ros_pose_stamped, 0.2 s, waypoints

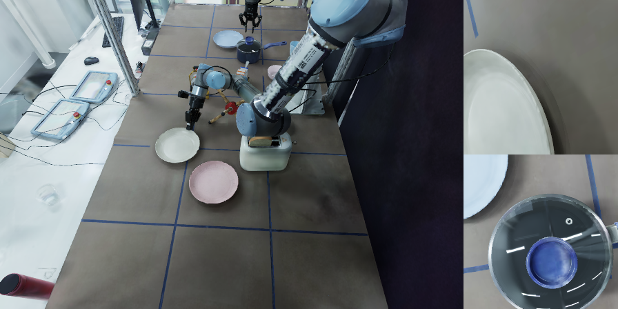R 307 -372 218, 1 0 -100, -98 19 0, 40. L 615 280 37, 28 62 -74, -30 -67 -68, 22. Camera 371 1121 1008, 1 -57 -82, -100 -4 1
right_pose: {position: {x: 0.3069, y: -0.3721, z: 0.2175}, orientation: {x: -0.636, y: 0.771, z: -0.001, w: 0.002}}
right_gripper: {position: 0.0396}
left_pose: {position: {x: 0.6154, y: 0.2799, z: 0.0369}, orientation: {x: -0.911, y: 0.194, z: -0.077, w: 0.354}}
left_gripper: {position: 0.0224}

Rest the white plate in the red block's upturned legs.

right_pose: {position: {x: 0.3070, y: -0.3721, z: 0.2176}, orientation: {x: -0.636, y: 0.771, z: -0.001, w: 0.002}}
right_gripper: {position: 0.0399}
left_pose: {position: {x: 0.6198, y: 0.2924, z: 0.0273}, orientation: {x: -0.911, y: 0.192, z: -0.076, w: 0.357}}
left_gripper: {position: 0.0222}
